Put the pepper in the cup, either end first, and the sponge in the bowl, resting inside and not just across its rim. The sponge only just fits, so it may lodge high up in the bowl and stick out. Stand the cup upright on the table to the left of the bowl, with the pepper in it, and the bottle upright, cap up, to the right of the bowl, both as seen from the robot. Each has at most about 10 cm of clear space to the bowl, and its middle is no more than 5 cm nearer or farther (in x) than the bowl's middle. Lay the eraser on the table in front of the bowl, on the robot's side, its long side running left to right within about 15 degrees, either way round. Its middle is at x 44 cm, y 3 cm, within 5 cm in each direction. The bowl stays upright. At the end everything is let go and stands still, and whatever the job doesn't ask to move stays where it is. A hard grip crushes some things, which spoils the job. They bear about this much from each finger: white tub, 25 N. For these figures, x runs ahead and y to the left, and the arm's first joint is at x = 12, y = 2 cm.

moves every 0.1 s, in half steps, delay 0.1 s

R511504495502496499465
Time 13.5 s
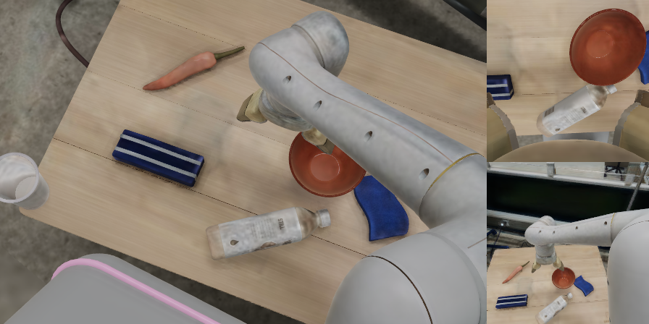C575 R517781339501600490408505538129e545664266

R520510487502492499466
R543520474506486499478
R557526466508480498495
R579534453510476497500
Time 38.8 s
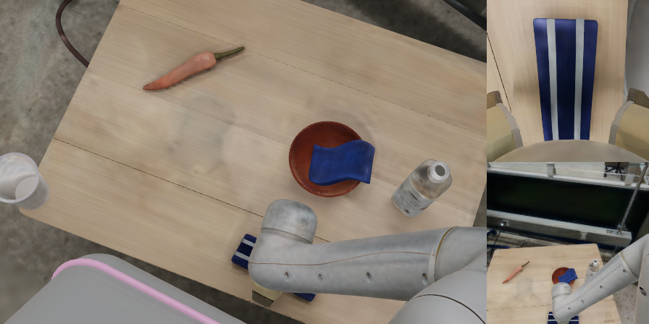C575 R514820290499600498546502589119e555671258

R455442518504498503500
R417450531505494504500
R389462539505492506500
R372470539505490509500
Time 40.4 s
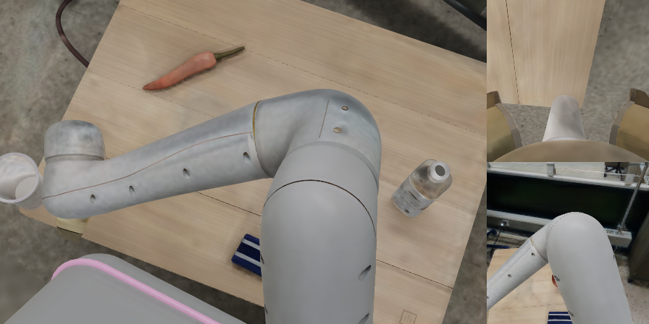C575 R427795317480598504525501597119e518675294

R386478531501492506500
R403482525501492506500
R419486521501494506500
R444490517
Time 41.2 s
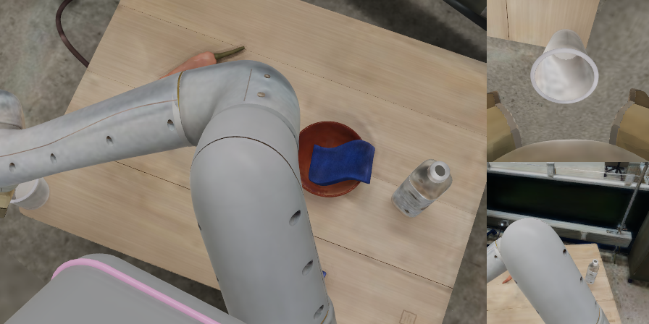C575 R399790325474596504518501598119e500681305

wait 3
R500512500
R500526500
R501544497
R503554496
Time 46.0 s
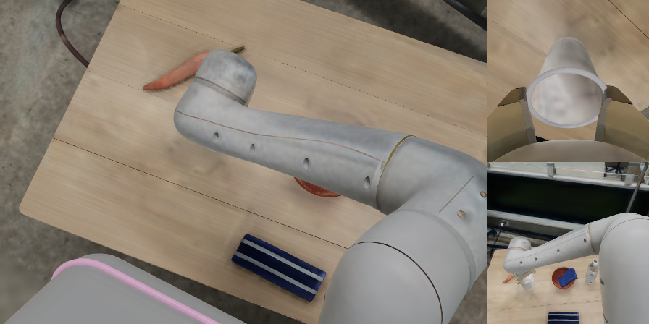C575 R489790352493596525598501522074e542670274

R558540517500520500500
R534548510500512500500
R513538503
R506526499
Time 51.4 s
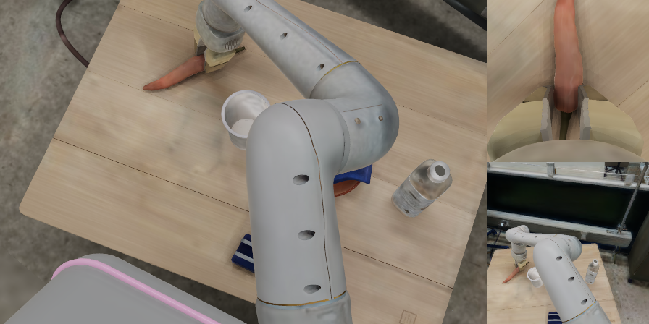C575 R481824391477597490544501410025e523716318

R512450501510482484490
R513432500514478479490
R516408496520470474490
R517394494523464470490
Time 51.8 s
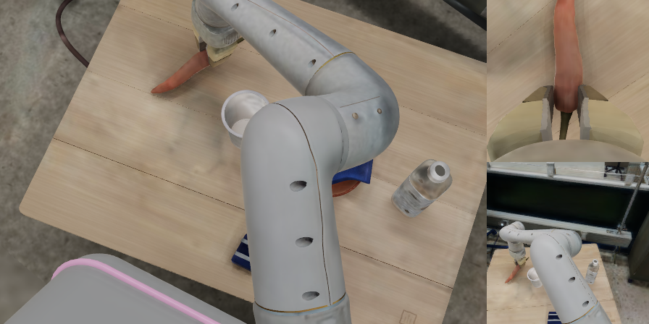C575 R485812390494600497558501419025e521703313

R511386490527462470490
R509388487530462471490
R506388477531462473490
R505388470532462475490
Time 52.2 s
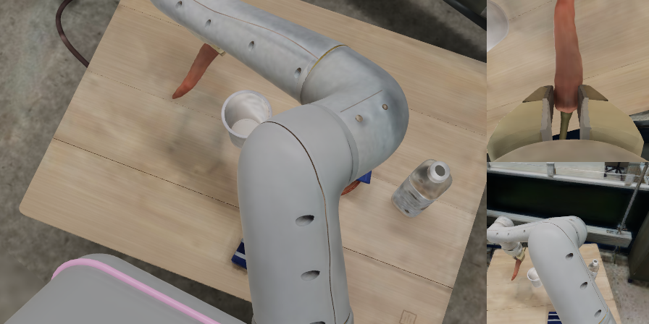C575 R488794388512598515576501435024e521685304

R506394463536462477490
R508398458539462480490
R516406452540462482490
R518410448541460484490
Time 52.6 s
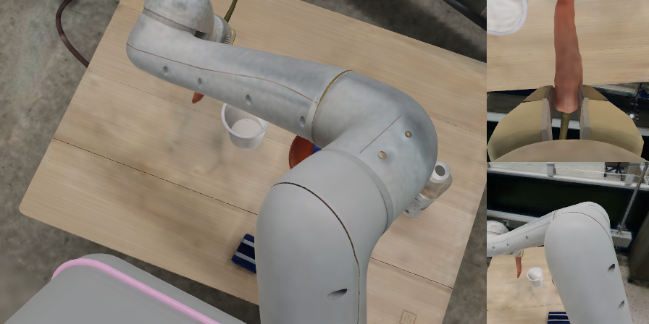C575 R489774381519588544591501459024e525667286

R526426446543460487490
R534438444545460491490
R543464449541464492490
R544480455538466496490
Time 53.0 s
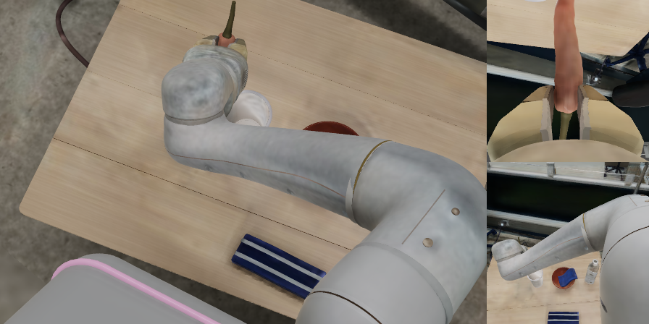C575 R493761371508568573599501488024e533656263

R536494461528474497490
R535498467521482498490
R519500477516488501490
R517506480509492500490
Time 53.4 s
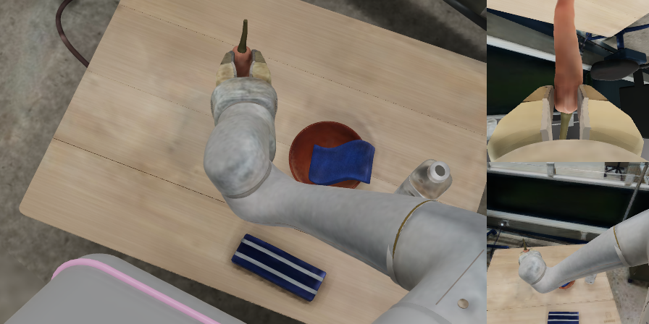C575 R499759365495552585600501506024e539654251

R506504490
R504502495
hold
hold
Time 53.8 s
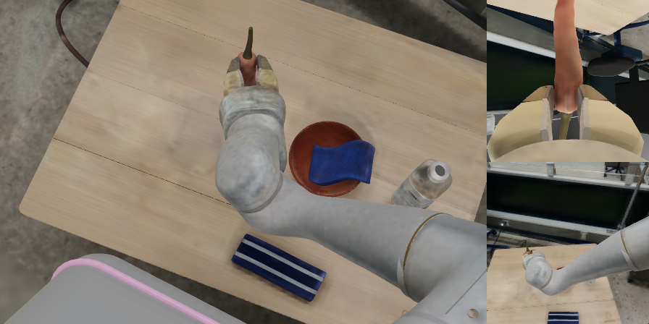C575 R500759363492549587600500509024e541655250

R501514497
R503526496
R503552492
R502566490
R501580488496500500490
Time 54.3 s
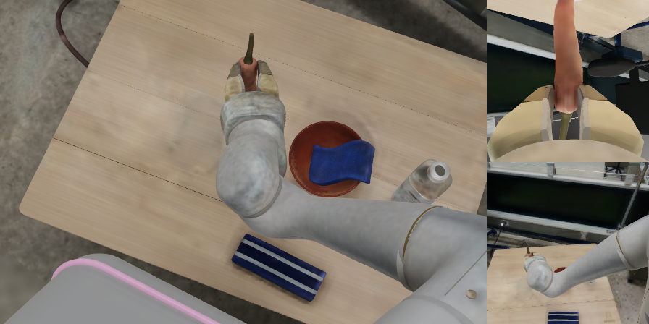C575 R500765363492549587600500509024e542658254

R501580488
R501582488
R501582488
R499570489
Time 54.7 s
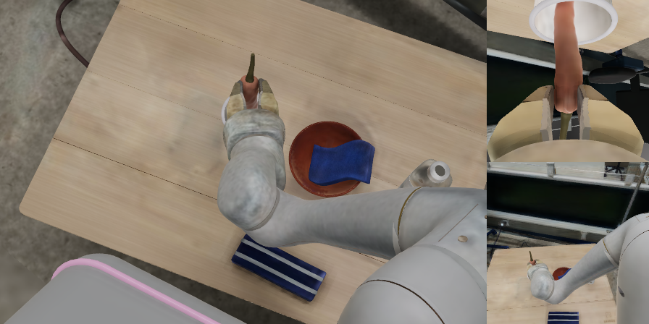C575 R501780361493549587600500508024e544666265

R500558491
R499538494
R500524496496500500490
R501510497
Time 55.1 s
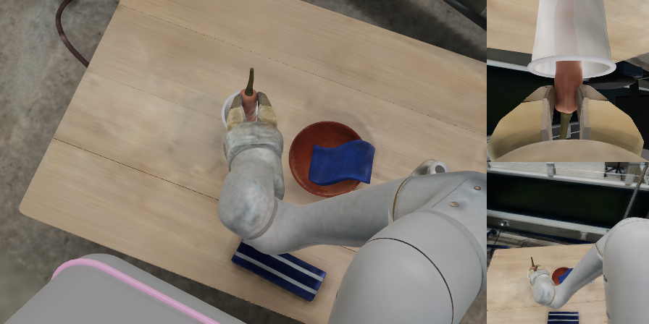C575 R501790359492551586600501509024e546672273

hold
hold
hold
R500498500500500500540
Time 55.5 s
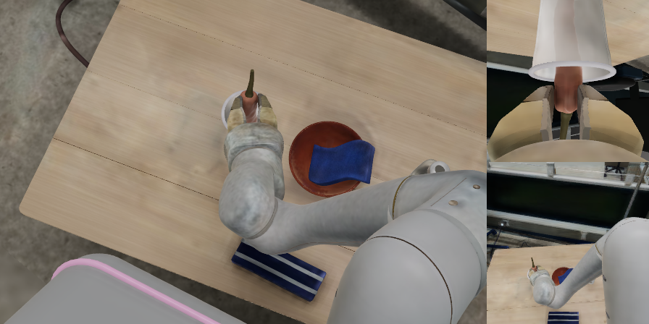C575 R501791359492551585600501509024e545673274

R500498500500500500540
R500498500500500500539
R500498500500500500519
R501492488500500500505
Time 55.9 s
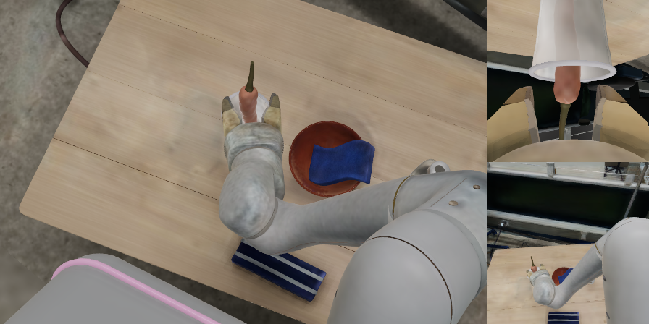C575 R501791359492551586600501509068e545672272

R501486475
R502462456
R508444444
R507422461
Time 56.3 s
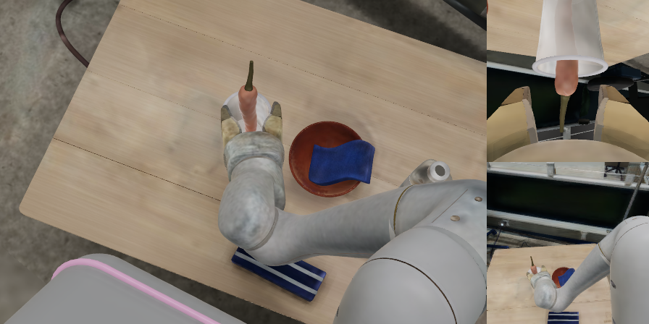C575 R501786353492552585600501509068e545668267

R502414479
R501422493
R502438499
R503468501
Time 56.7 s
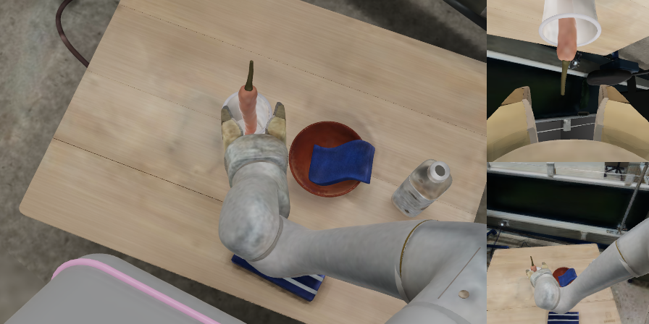C575 R502772348492552585600501509068e542657251

R501484502
hold
hold
hold
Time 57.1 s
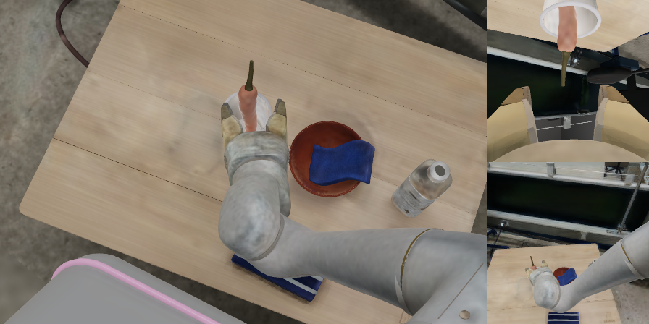C575 R502769349492551585600501509068e541655248

hold
hold
hold
hold
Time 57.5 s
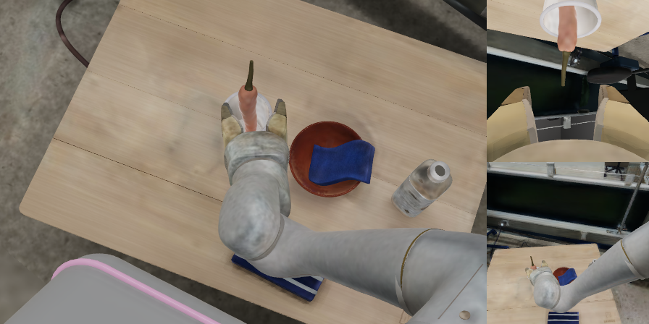C575 R502769349492551585600500509068e541655247

hold
hold
hold
hold
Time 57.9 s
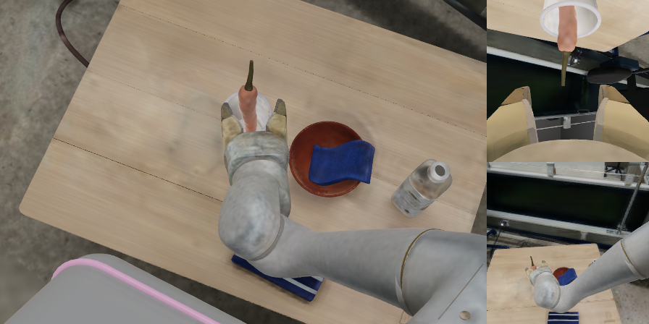C575 R502769348492551585600500509068e541655247

hold
hold
hold
hold
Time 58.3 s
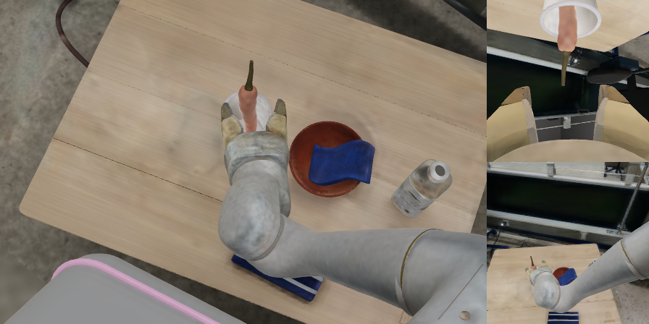C575 R502769348492551585600500509068e541655247

done
